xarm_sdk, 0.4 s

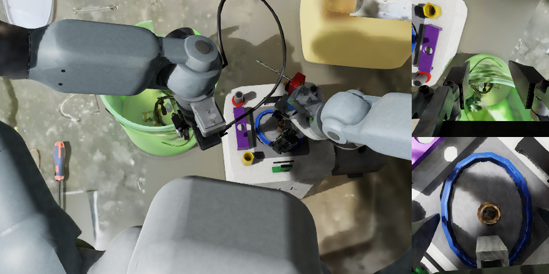R 445 -100 258, 19 33 -93, 89 -45 2, 100. L 345 86 419, -3 -2 -100, -57 82 0, 42. Camera -5 9 1450, 32 5 -95, 16 -99 0
right.set_servo_cartesian([444.6, -100.1, 257.6, 178.7, -22.2, 63.7])
right.set_gripper_position(841)
left.set_servo_cartesian([345.4, 86.2, 419.5, -179.9, -2.0, -145.4])
left.set_gripper_position(349)

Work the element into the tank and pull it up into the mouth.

right.set_servo_cartesian([443.6, -100.3, 284.1, 178.9, -22.2, 63.8])
right.set_gripper_position(849)
left.set_servo_cartesian([345.3, 86.3, 419.4, -179.9, -2.0, -145.4])
left.set_gripper_position(343)
